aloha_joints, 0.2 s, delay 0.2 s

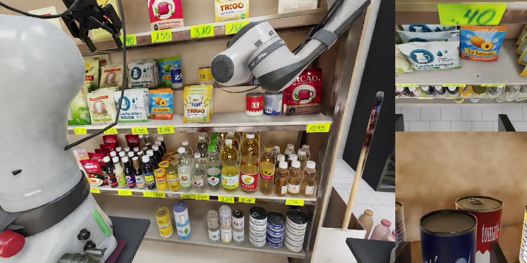R joints -38 50 79 -137 -141 80 127, 614 -97 170, 94 -34 -10, -34 -94 0, 77. L joints 5 -64 6 -162 1 125 7, 345 362 288, 46 -1 -89, 0 -100 1, 88. Camera -195 -13 242, 90 21 -38, 18 -98 -10
[0.081, -1.114, 0.103, -2.826, 0.023, 2.183, 0.125, 1.00, -0.668, 0.869, 1.373, -2.398, -2.465, 1.391, 2.208, 0.87]

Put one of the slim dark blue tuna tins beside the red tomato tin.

[0.081, -1.114, 0.103, -2.826, 0.023, 2.183, 0.125, 1.00, -0.656, 0.878, 1.347, -2.368, -2.477, 1.410, 2.204, 0.88]
